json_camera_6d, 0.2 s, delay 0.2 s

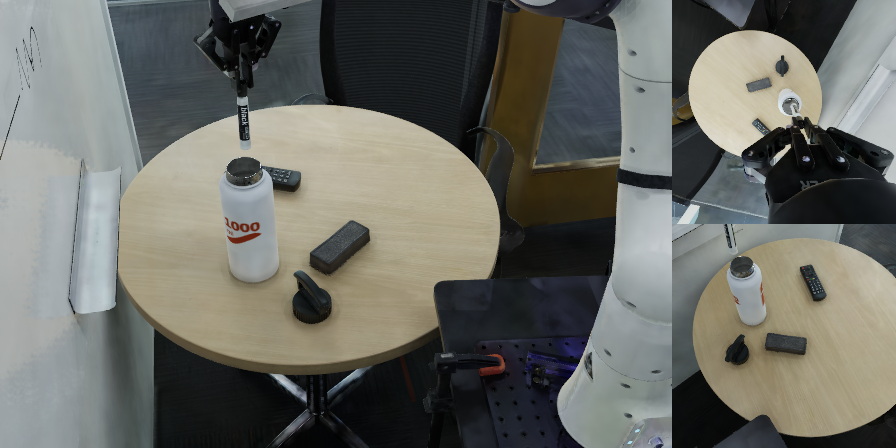R -140 -213 1155, -1 77 64, -82 36 -45, 17. Camera 1010, -1 -75 -67
{"arm": {"position": [-0.140, -0.213, 1.155], "rotation": [0.579, 0.530, -0.619, -0.815, 0.365, -0.450], "gripper": 0.017}}

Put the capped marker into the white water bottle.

{"arm": {"position": [-0.154, -0.202, 1.179], "rotation": [0.550, 0.548, -0.630, -0.835, 0.373, -0.404], "gripper": 0.000}}
